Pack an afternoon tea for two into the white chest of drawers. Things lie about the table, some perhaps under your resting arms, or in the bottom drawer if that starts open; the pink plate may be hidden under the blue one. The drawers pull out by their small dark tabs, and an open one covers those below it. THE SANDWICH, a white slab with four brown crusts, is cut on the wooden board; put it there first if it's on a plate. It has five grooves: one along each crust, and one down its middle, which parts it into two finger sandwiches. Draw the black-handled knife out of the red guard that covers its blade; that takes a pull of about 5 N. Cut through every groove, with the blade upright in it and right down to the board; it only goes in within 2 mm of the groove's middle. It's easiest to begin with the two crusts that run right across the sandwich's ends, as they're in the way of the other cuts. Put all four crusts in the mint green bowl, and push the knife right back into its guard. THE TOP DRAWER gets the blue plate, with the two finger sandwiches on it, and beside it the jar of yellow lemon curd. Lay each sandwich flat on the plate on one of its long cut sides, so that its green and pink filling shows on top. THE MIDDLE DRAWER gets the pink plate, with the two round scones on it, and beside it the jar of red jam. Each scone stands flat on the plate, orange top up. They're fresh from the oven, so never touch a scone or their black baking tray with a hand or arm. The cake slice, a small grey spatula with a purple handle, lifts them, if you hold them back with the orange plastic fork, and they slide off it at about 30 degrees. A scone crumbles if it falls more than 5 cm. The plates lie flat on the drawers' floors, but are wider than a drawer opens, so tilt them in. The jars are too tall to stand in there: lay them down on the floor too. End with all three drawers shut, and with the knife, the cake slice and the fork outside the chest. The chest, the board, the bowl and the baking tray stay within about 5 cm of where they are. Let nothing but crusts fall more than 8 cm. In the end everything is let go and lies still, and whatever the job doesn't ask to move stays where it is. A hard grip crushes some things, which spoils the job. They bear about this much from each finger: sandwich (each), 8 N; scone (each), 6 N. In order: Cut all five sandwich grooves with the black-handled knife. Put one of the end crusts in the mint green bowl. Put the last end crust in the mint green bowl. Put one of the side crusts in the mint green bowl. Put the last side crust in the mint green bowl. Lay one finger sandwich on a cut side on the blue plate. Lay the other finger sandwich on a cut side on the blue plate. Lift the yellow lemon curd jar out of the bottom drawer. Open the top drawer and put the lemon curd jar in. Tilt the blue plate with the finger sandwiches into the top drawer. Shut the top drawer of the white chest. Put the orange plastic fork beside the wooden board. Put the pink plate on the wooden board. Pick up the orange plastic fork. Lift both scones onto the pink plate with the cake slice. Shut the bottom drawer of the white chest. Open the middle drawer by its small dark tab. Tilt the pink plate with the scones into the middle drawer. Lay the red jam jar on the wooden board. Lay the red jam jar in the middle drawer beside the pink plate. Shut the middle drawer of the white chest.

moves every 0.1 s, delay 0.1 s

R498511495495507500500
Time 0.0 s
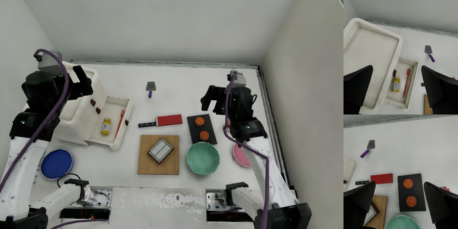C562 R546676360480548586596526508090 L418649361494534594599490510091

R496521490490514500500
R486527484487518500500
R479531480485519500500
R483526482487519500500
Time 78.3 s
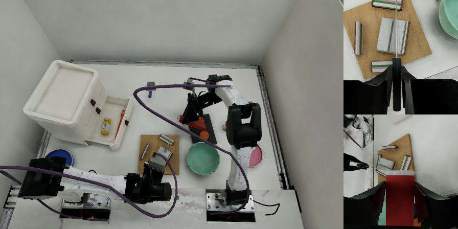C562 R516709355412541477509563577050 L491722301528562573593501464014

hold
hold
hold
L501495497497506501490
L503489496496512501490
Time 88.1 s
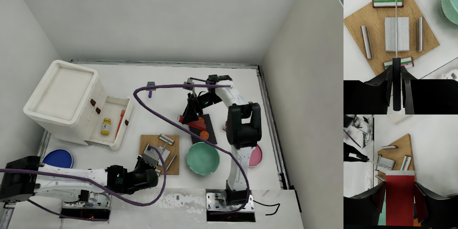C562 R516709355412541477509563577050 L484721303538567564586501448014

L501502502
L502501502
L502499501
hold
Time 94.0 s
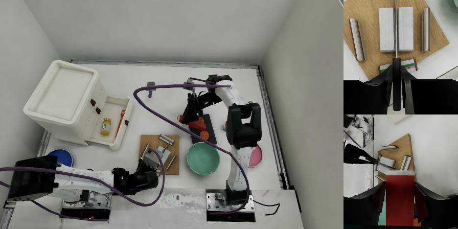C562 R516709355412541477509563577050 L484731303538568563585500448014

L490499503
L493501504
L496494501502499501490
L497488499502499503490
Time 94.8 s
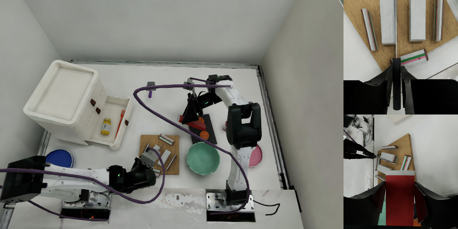C562 R516709355412541477509563577050 L477728302531574560585507448014

L523459505504499488490
L519471504504499490490
L514483503504499492490
L513486503503499492490
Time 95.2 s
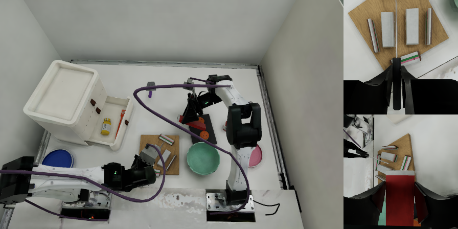C562 R516709355412541477509563577050 L479721303533573560585504448014

L516485503504499491490
L517485504504499491490
L516485504504499491490
L515485505504498491490
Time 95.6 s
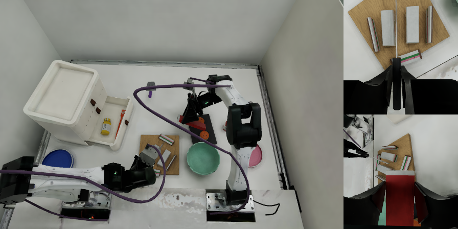C562 R516709355412541477509563577050 L479721302533573560585505447014

L511488505503498493490
L507492504502498495490
L503497503
hold
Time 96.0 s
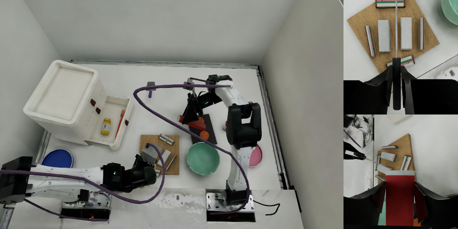C562 R516709355412541477509563577050 L483717303538569562586500448014

hold
L498502500
L498502500
L498502500
L498502500
L498502500
L498502500
L498502499
L498502499
R494504500497499500490 L499503502501508505490
R489508501494499500490 L499505505501516508490
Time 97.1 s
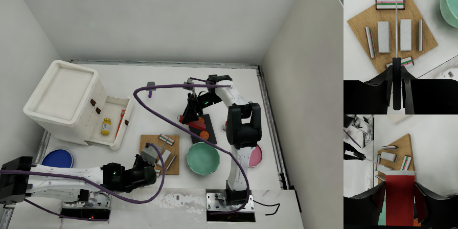C562 R516709355412541477509563577050 L483717304538568563586499449014

R489508501494499500490 L499505512503524511490
R491508501495499500490 L499504518503529512490
R494502498497499501490 L500504522504532513490
R496495497 L501505522504534514490
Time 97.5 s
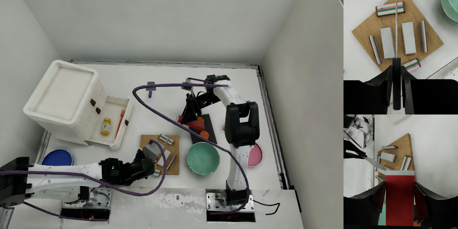C562 R515711355412540476509565575050 L483716308540569560579506439014

R496495498 L501506522504535514490
R496495498 L501507522504535514490
R496495498 L502505523505535513490
R496495498 L504501525506534511490
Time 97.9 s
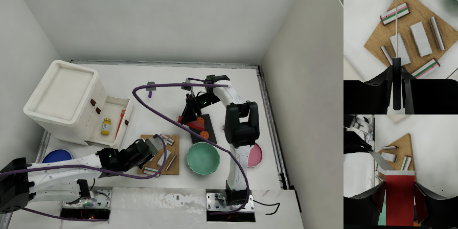C562 R515711355412540475509566575050 L479718318544574551559519421014

R496495498 L507494527508534508490
R496495499 L508490529509534506490
R497496499 L508489530511534505490
R497496500 L507488530512533505490
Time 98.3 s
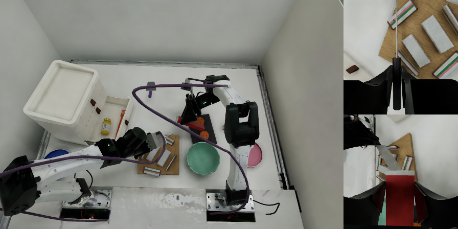C562 R514711354412540475509566574050 L476718326546576545539528413014

R499498501 L507487530513533503490
R499498501 L507486530514533502490
L506484531515533501490
L507483531516533500490
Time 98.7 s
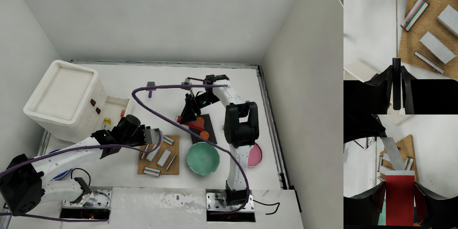C562 R514709355412539475508567574050 L473715337551575542514541410014

L507482530518532498490
L507481530518532497490
L506481528519532496490
L506480528519532496490
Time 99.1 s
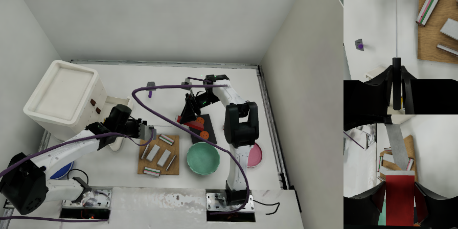C562 R514709355412539475508567574050 L471712346557572540496551414014

L505479528519532496490
L505478527519532495490
L506480526517527495490
L506484521514523496490
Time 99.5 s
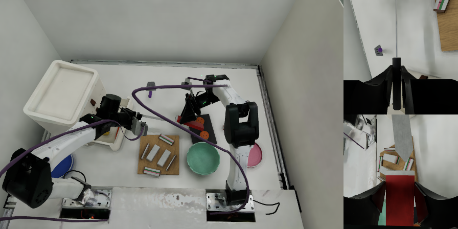C562 R514709355412539475508567574050 L467707358566565539478566428014

L508488515511519496490
L508490511509516496490
L512492503506512496490
L516493498503509495490
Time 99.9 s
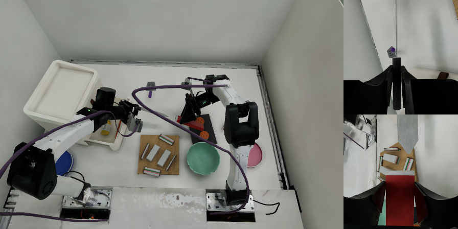C562 R514709355412539475508567574050 L465704365570561538470572438014

L519493495502508495490
L520493495501507495490
L522492494501506495490
L522492493501505495490
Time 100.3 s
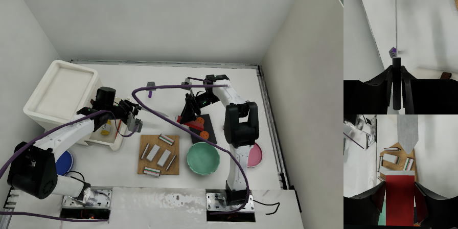C562 R514709355412539475508567574050 L467703365570561537469573440014

L519492495501504495490
L514493497501503495490
L510494498501503496490
L509495498500503496490
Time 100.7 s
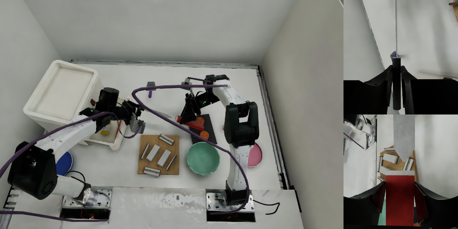C562 R514709355412539475508567574050 L470703364572560536469574441014

L509495497500503496490
L509496497500503496490
L508496497500503497490
L507496497500503497490
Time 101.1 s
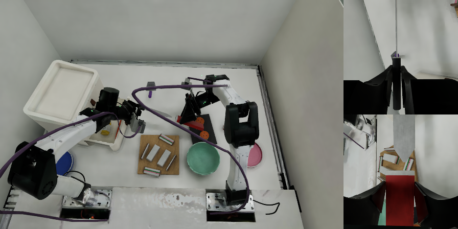C562 R514709355412539475508567574050 L470702364572559537469575441014

L505498497500503498490
L504498498500503498490
L503499498
hold
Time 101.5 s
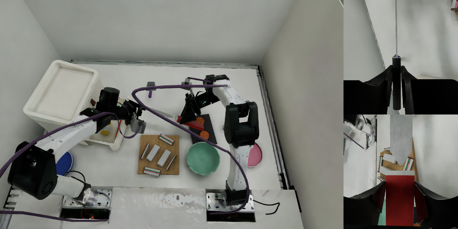C562 R514709355412539475508567574050 L472702363574557535470575441014

hold
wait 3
R498500499
R496499499
R496499499
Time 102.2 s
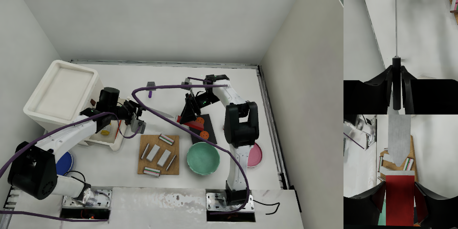C562 R513709355412539475508567574050 L472701363575557534470575442014

R497499499
hold
hold
hold
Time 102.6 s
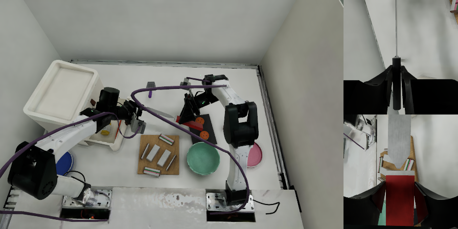C562 R513709355412539474508567574050 L472701363575557534470575442014

hold
hold
R500499498
R500499498
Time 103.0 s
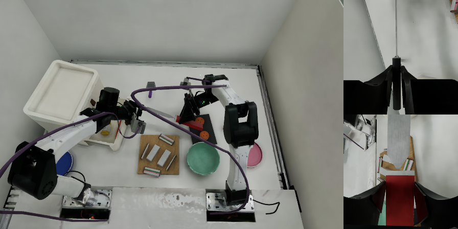C562 R513710355412539475508567574050 L472701363575557534469575442014

R500499498
R500498499
R500497499
R500497499
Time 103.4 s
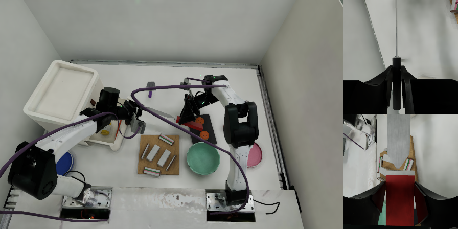C562 R513710354412539475508567574050 L472701363575557534469575442014

hold
hold
hold
hold
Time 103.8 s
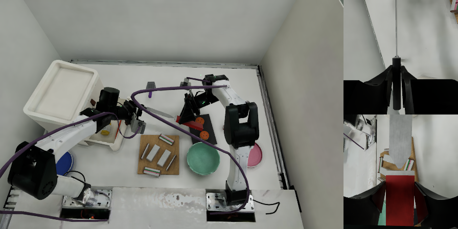C562 R513709354412539475508566574050 L472701363575557534469575442014

hold
R497501501
R495500501
R493500502
R491499503500500501490
R491498504
R491498504
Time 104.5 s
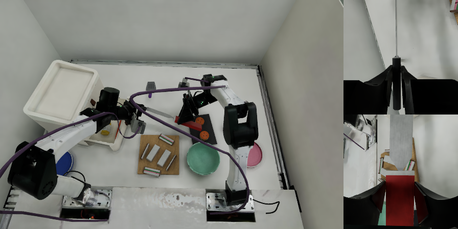C562 R511709354412539474508567574050 L472701363575557534469575442014

R492498504
R494498504
R496498503
R497498503
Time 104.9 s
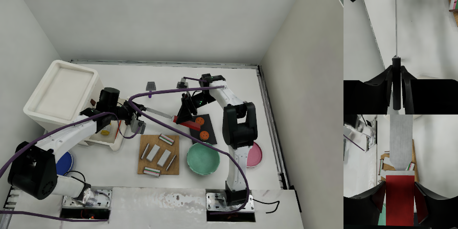C562 R510709354412539474509567574050 L472702363574557534469575442014

R497498503
R497498503
R497498503
R498498503
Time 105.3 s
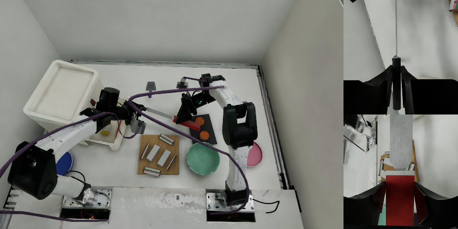C562 R509709355412539474508567573050 L472702363574557534469575442014

R499498502
R499499502
hold
hold
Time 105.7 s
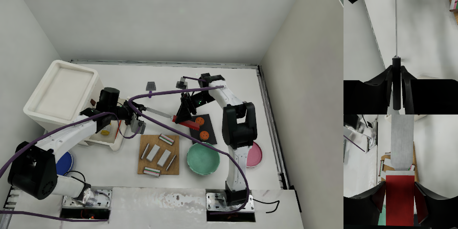C562 R509708355411538474508567574050 L472702363574557534469575442014

hold
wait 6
R496496502501500503490 L505495493499501499490
R491491505503500506490 L511489486498502497490
R487488505504499508490 L517491482497504496490
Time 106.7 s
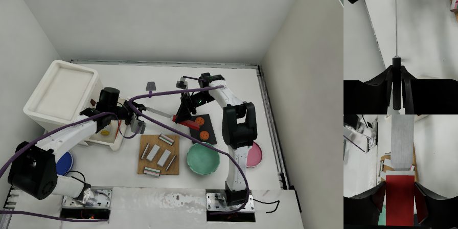C562 R508708355411538475507567574050 L472701363575557534469575442014

R484484505504499509490 L521493480496506495490
R482482505505499509490 L521497481496507495490
R480480505505499510490 L525500479495509495490
R476482506505499509490 L531501479496508496490
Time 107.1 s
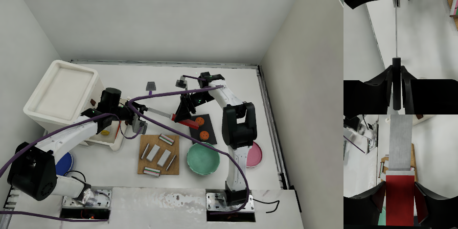C562 R508707356411537475507566575050 L474701362575557534470575441014

R472483506504498508490 L538502478497508496490
R468484505503497508490 L545502476497509495490
R463484504502497508490 L551503473496511494490
R464487504502497508490 L546503476496509494490
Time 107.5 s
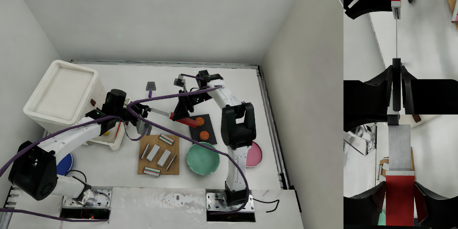C562 R504706357411537476506565576050 L480701360575556534470576442014

R473495506500499506490 L535502483497505496490
R478496507500499505490 L532501485497504497490
R478496506501498504490 L533501484498505498490
R481497505502498504490 L526500486498505498490
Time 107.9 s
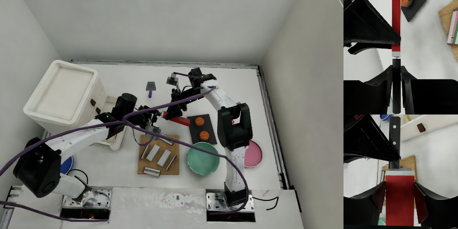C562 R497704358410535474504565576050 L489702357577555531469576442014

R484497503501498504490 L524499486498506497490
R489499500500498502490 L517497489499505497490
R493502499499499500490 L511496492500503498490
R495505498498499499490 L507496496500501499490
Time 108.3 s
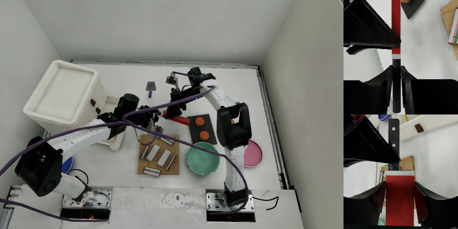C562 R497705359410536475505565576050 L489703358575557533469575442014

R498507496497500497490 L504496497501500500490
R499509496496500496490 L501496499501498500490
R500510495495500496490 L499496501501498501490
R501509496496500496490 L498499501501497501490
R501507497497501496490 L497502501500497502490
R501506499497501496490 L496505502500497502490
R501505500498501496490 L495507502499496503490
R502505499497501496490 L495507502499496502490
R502505499497501496490 L495507502499496502490
R501505499497501496490 L495507502499497502490
R501505499497501496490 L495507502499497502490
R501505499497501496490 L495507502499497502490
R502505499497501497490 L495507502499497502490
R501505499498501497490 L496507501499497502490
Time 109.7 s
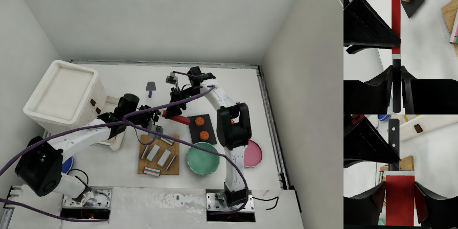C562 R497705359410537475506565576050 L489703358575557534470575442014

R501505498498500498490 L496507500499498502490
R501505499 L496506500499498502490
R501504499 L496505500
R501504499 L496505500
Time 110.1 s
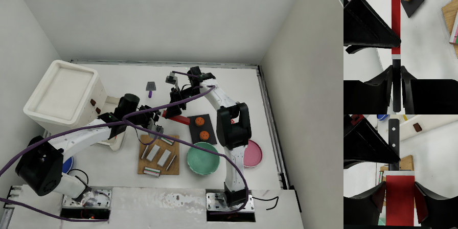C562 R497705359411538475507565575050 L489703358574557535470575441014

R502503498 L497504499
R502502499 L497503499
R502501499 L498502500
R502501499 L498502500
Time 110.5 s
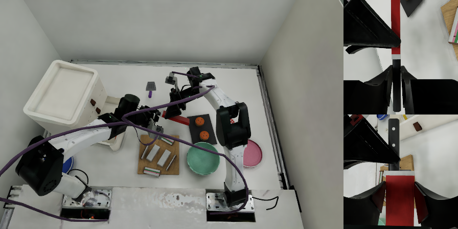C562 R497706359411538475507566575050 L489704358574557535470575440014

L498502500
L498502499
L499501499
L499502499
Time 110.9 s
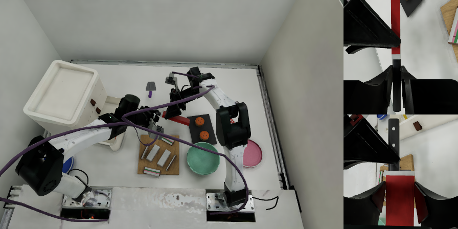C562 R497706359411538475507566575050 L489704358574558535470575440014

hold
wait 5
L499501499500500501529
L499501499500500501529
L488500489497502502526
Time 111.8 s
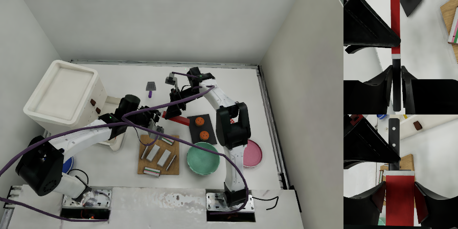C562 R497706358411539474507567574050 L488705358572559536470574440027

R498499503 L483493479495505501500
R498499504503500501490 L477482476496505499500
R498499504503500502490 L475472474497505497500
R498499504503500502490 L478466478499505495500
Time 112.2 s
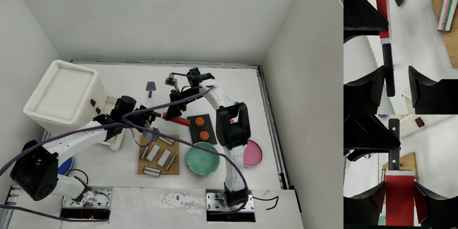C562 R497706357412539473508568573050 L480705355568564536467571438042

R498499504503500502490 L481463484502504493500
R496505507509498500490 L491471489502504493500
R495510510515496498490 L500479492501505493500
R494518514521493495490 L509485493500506493500
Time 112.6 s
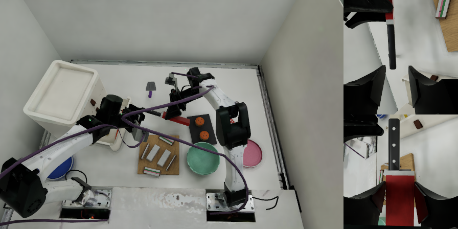C562 R497706358412539474507566574050 L472698353567563539468572438042

R493525516526491494490 L511486496500506493500
R490530514528489492490 L511485497501506493500
R489533515529488492490 L511485498501505493500
R490534515528488492490 L511484499502505493500
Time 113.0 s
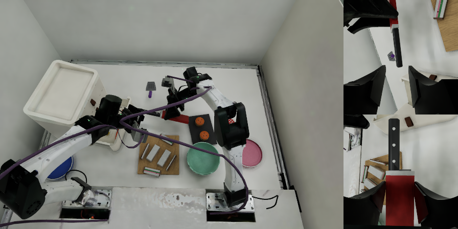C562 R495712362416549477505548587050 L472698352568563537468571438042

R491535515528488492490 L511484499502505493500
R491535516527489491490 L511484499502505493500
R491534517528489491490 L511484499502505493500
R489530517528489492490 L510484499502505493500
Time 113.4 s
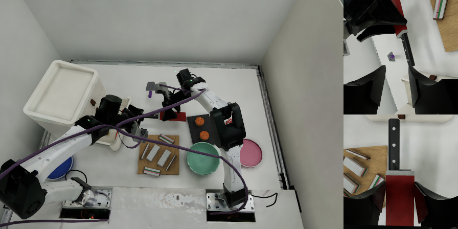C562 R493719365422560482497526597050 L472697351569563537468571438042

R489528517528489493490 L509485501502504494500
R490535513522491494490 L507486502503503496500
R491541510518493496490 L505487503503501497500
R495543503509496496490 L503489503503500498500
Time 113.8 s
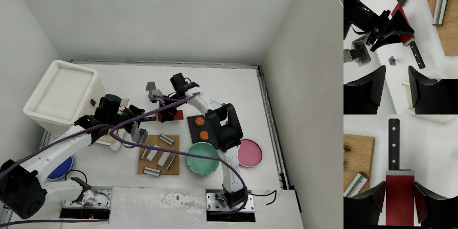C562 R490727367427567488489506599050 L474696350572560534468572438042

R500543498502497496490 L501494502
R500529499501498497490 L500497501
R499515501
R498505502503499499524
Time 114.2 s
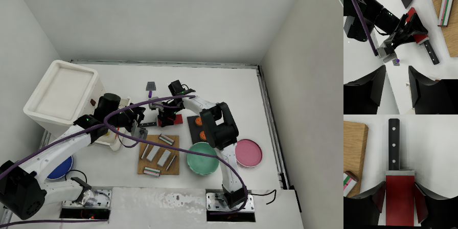C562 R490739366430570486487506599050 L474694351573558535469574440042

R498502503504499500524
R498502502503499500521
R499503501
R499502501
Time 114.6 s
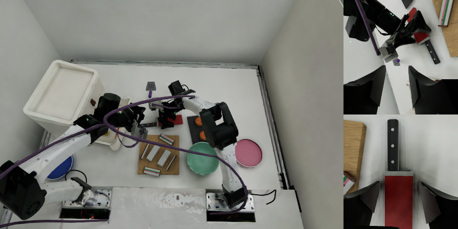C562 R489739367429570487486504599072 L475693351573558535469574440042

R500502500
R500502499
R500502499
hold
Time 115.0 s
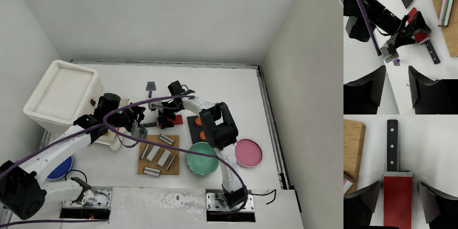C562 R489739367429570488486503599072 L475693351573558535469574440042

R504491499
R506482499
R508476498
R509471498
R509468499
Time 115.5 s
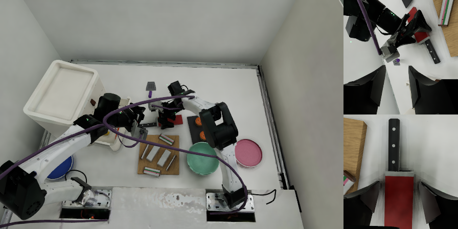C562 R490739366430570487485503599072 L474693351573558535470574440042

R507466501
R505467504
R506469507
R507470509
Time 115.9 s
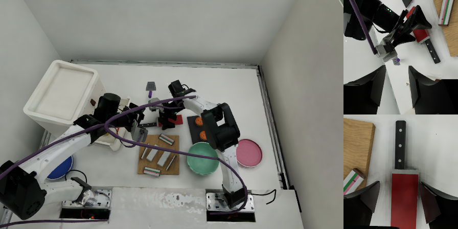C562 R491736364431571485484505599072 L474694351573558536470574440042

R507470511502502502500
R508469513503502502500
R507470512503502502500
R506472511503502502500
